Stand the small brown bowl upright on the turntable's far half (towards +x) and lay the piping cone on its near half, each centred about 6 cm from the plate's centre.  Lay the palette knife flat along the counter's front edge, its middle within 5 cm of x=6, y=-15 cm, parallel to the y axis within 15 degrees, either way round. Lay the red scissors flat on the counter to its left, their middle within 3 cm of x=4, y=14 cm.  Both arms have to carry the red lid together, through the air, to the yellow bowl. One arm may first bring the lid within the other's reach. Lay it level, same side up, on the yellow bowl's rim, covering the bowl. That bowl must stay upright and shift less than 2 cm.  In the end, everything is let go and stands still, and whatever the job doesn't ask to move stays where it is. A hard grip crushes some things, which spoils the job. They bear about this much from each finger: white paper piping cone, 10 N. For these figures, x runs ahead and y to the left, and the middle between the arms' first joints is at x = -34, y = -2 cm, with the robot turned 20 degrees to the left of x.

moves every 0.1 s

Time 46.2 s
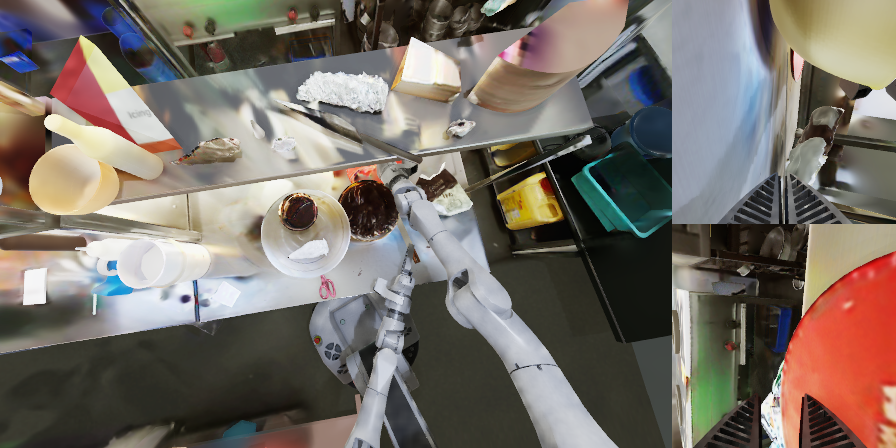C582 R537727363474554580515584448032e573640219 L573725260531518593492403521003e504663120

R503503499
R503502499
R503501499
R503501499e512505498 L498499505
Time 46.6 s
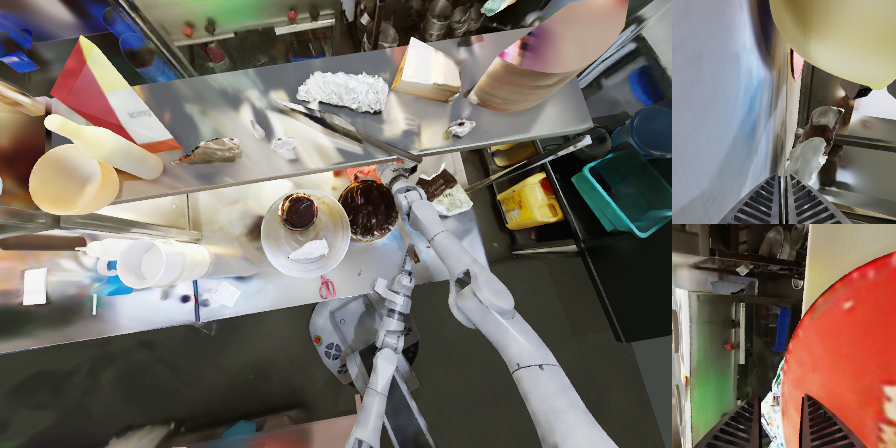C582 R537727362474554580515584448032e575641219 L573725261531518593492403521003e504663121

R504502499 L496499511
R505503500 L494499515
R505503500 L493499516
R502502500 L494498516
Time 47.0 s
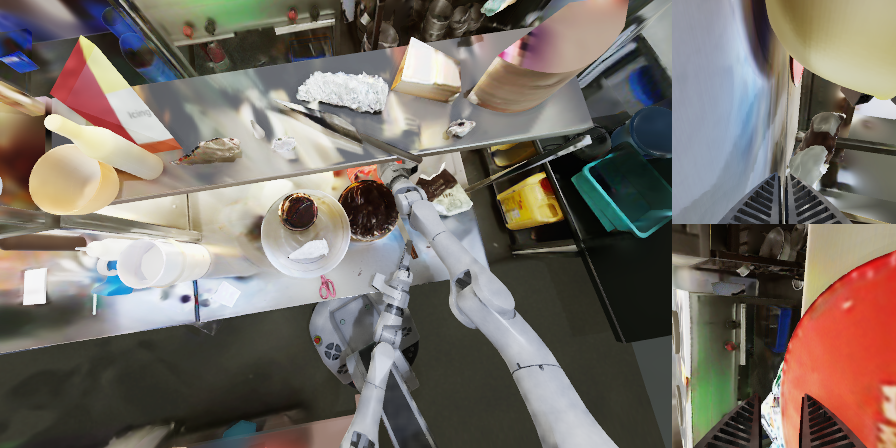C582 R538727363474554580515584448032e575641219 L571726265532519593493403522003e503662125

R502501499 L494498516
R502501499 L494497516
R504502499 L493497516
R504502500 L494497515e494495519
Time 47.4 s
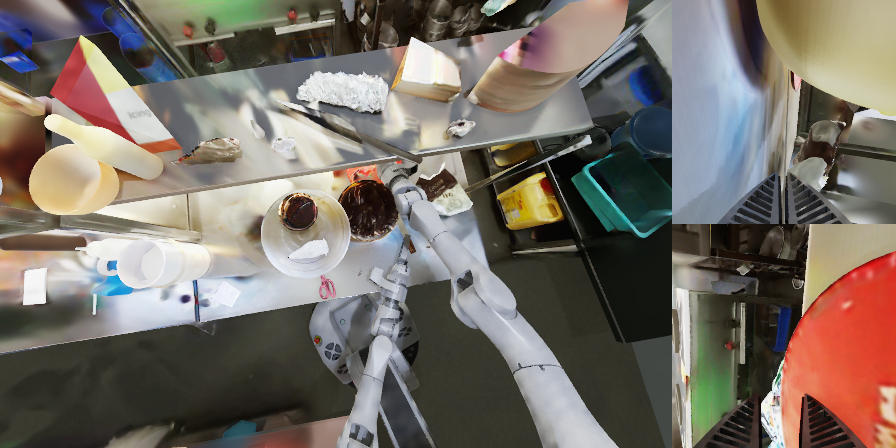C582 R537727362474554580515584448032e576641219 L570725270532518593492403522003e502661131

R503502500 L495498513e494495518
R502501499 L493499511
L494499507
R502501499e505502500 L497498506
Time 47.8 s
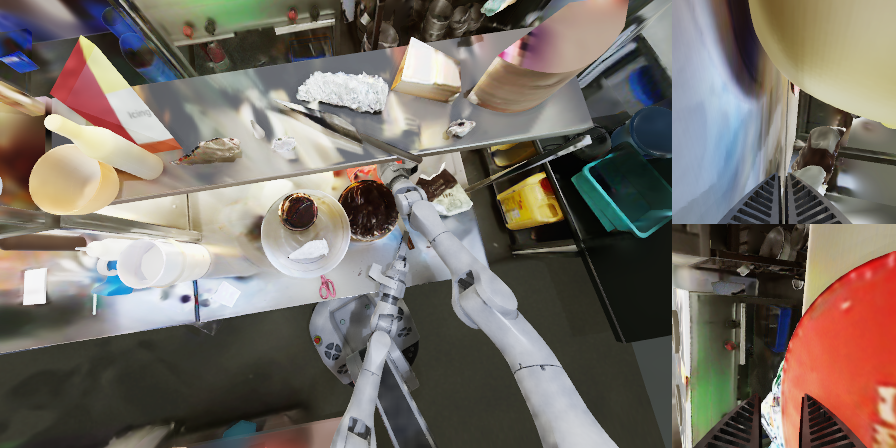C582 R538727362474554580515584448032e577642218 L569726273532518593493403522003e501659136

R502501500 L497498506
R503502500 L496498507
L496498508
R499501499 L496497508e496495512
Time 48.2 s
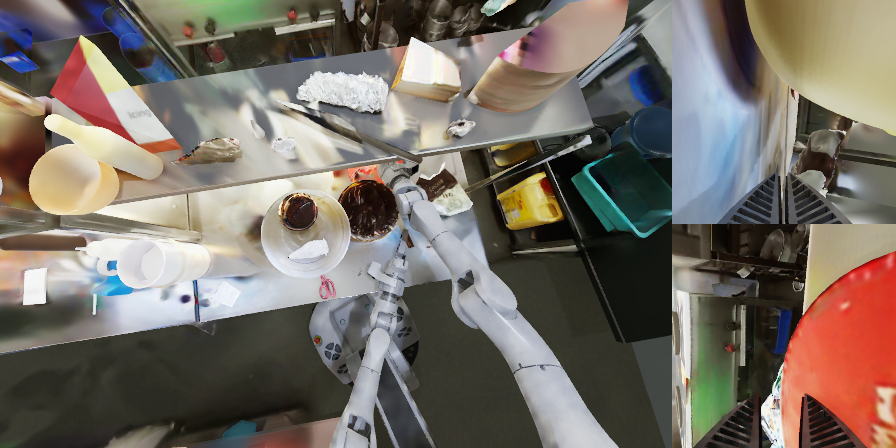C582 R539727363475554580515584448032e577642219 L568726275532518593492403522003e500658138

R499500499 L497497506e496496509
L496498504
L497498502
L498499501
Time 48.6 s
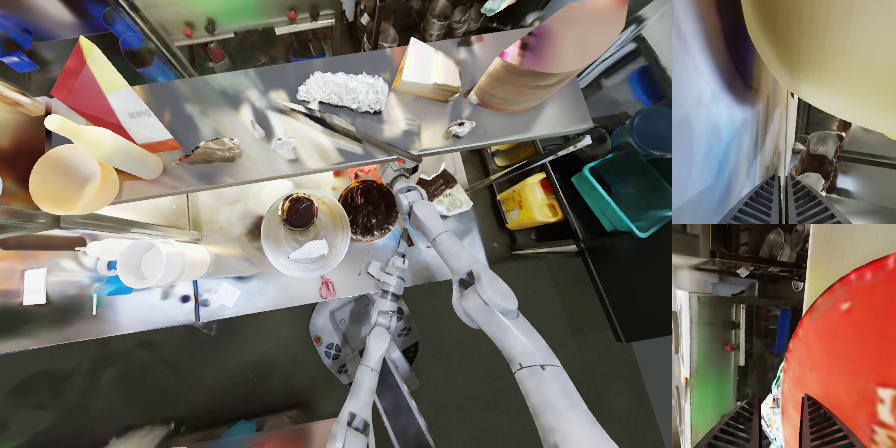C582 R538726363475554580516584448032e577642219 L568725276532518593492403522003e500658140

R500501499 L498498501
L498498502
R500502499 L498499501
R500502499
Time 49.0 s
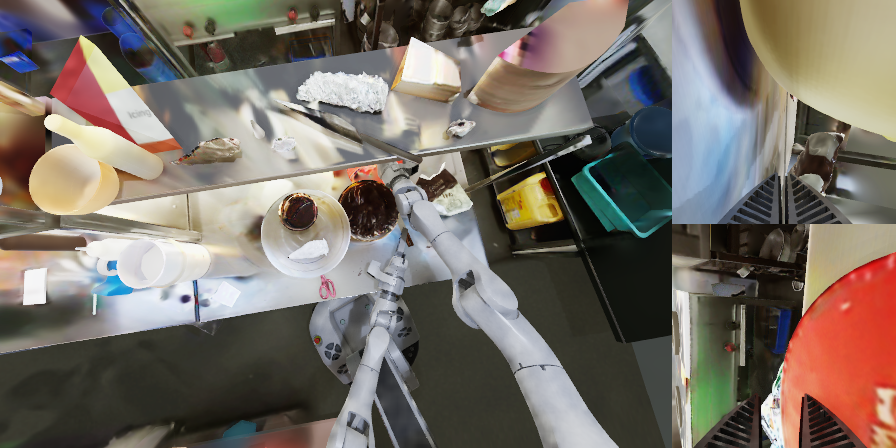C582 R538726363475554580515584448032e578642218 L568725276532518593492403522003e500658140

hold
R500500499
hold
Re497499501
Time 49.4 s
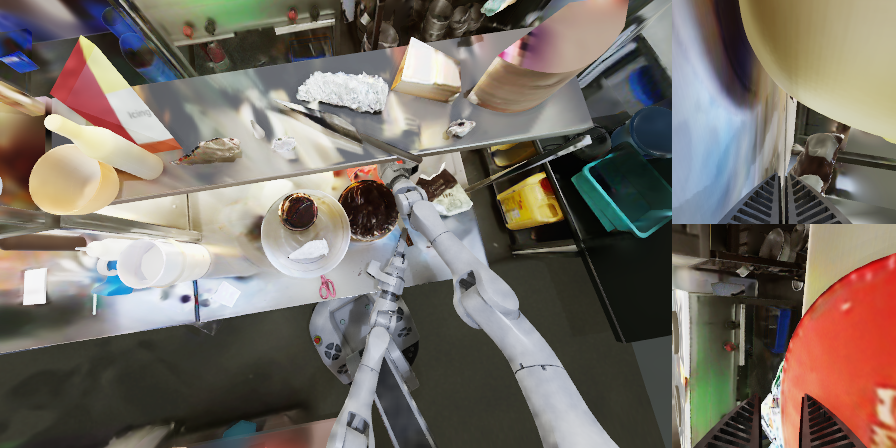C582 R539726363475555580516584448032e578642218 L567725276531518593492403522003e500658140

Re495498501
R496502498
R497501499
R497500499
